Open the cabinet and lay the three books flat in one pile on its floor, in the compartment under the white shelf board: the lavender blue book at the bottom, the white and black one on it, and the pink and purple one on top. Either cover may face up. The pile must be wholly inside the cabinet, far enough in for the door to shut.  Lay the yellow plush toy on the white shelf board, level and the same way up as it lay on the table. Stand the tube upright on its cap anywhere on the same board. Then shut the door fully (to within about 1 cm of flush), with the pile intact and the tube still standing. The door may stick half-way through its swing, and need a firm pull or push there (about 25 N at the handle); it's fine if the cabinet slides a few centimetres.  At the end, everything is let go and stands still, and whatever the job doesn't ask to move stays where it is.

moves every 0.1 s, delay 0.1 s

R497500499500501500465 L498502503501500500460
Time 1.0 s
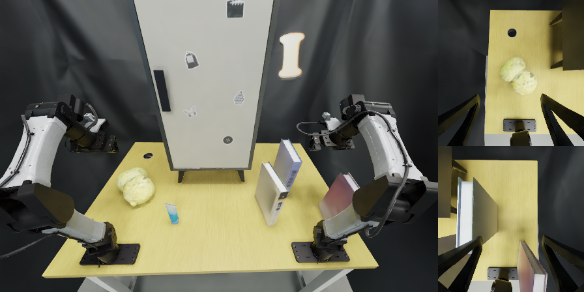C538 R608609386498589546600500504098 L385607379497589546600502502098

R493500497499502500465 L497503505502500500460
R484500494499503500482 L493508509504499501460
R476499490498505500500 L489511512506499501460
R471498486499505500500 L486514512507498501460
R470497483499505500500 L486513512508498501469
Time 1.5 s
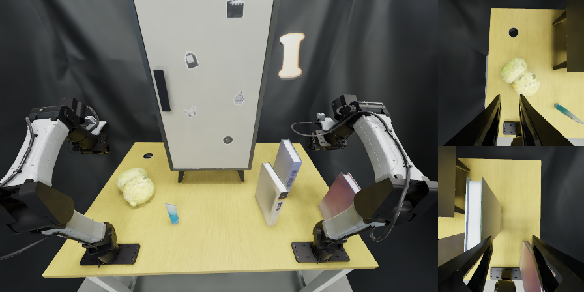C538 R602609386498589546600499505064 L383611380496588547600503503023

R472498480499505500500 L487514510508498501485
R473499480499504500500 L487514509508498500500
R474501479499504500500 L487515508508498500500
R475501479499504500500 L487516508508498500500
R477501479499504500500 L487516508508498501500
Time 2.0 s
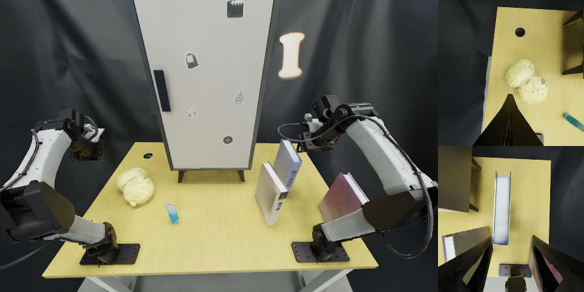C538 R587608381497588547600499507064 L378620382493587550600503508000

R479501479500504500500 L487516508508498501500
R480501479500503500500 L487516507508498501500
R481501478500503500500 L487517506508498501500
R482501478500503500500 L487517505509498501500
R483502478501503500500 L488517505509498501500
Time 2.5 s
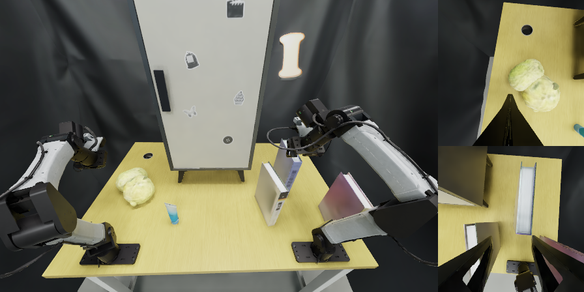C538 R575608374494588547599501511064 L373631381491585552599503513000

R485503478501504500500 L488516505509498501500
R486503479501504500500 L488516505509499502500
R487503479501504500500 L488517504509498502500
R487504479502503499500 L488517503509498502500
R488505479502503499500 L488517502509498502500
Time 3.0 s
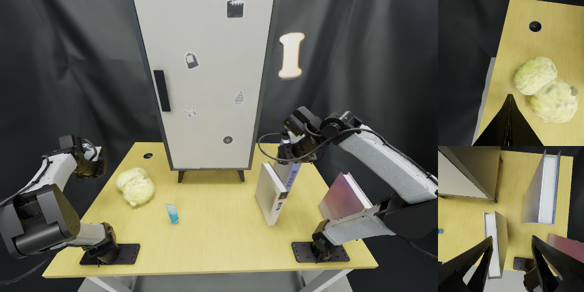C538 R564609366491587548599502515064 L369642380488582555598502518000

R489505479502504499500 L488516502509498502500
R498503487502505499500 L491508504508500502500
R500504488501504499500 L494506503507500502500
R501505489501503498500 L495505502506500501500
R498506487501500497500 L497509498504499501500
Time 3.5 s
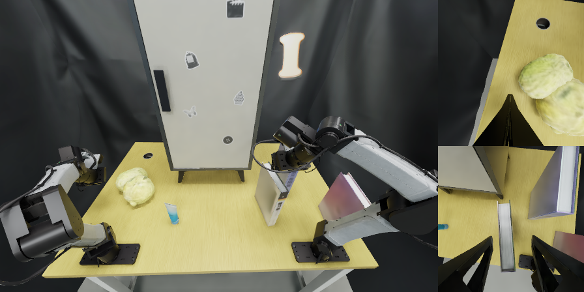C538 R557611359489587548599503517064 L366649379485580558598502521000

R499505489 L497509497503499500500
R502504492501501497500 L498506498503500500500
R504504494501501497500 L498504498503500500500
R505504495501500496500 L499504499
R505505495501499496500 L500504498502500500500
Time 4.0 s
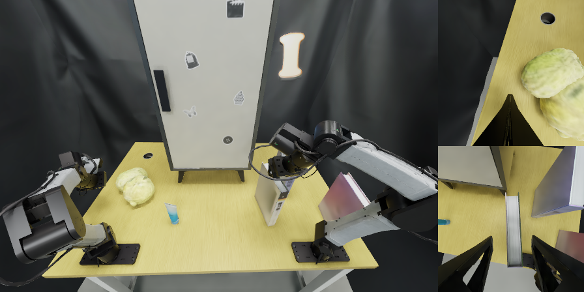C538 R554612355488587548598502520064 L365654376485580558597502523000

R504504494501499496500 L500505498
R504503495501500496500 L500503498502500499500
R505501497501500497500
R507501500501501497500
R508501500501502497500 L500498501
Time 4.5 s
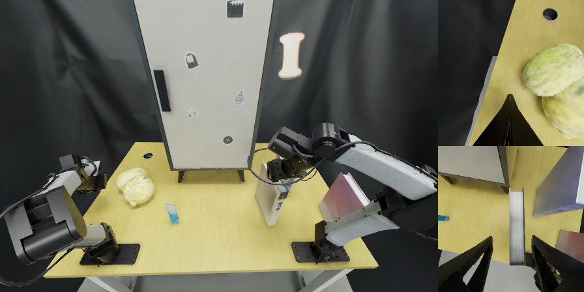C538 R552614354488587547597501523064 L365656375485580557597501524000

R508501500501502497500 L500498502
R508501500501502497500 L500499501
R507501500501501497500
R506500500
R504499500
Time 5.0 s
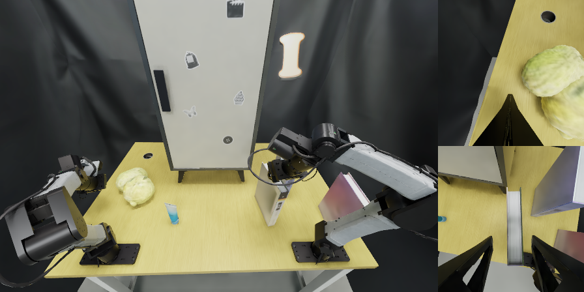C538 R554614354490587548598499522064 L365656375485579559597500524000

R502499500
hold
hold
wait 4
L499503504501500501500
L498506508503500503500
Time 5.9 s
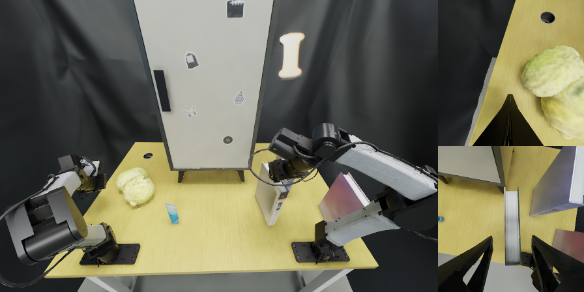C538 R554614354491587548598498522064 L365656376485579560597500523000

L497515514505501504500
L497522518506502505500
L501530516503501503500
L504533512500500501500
L510524517500502500500
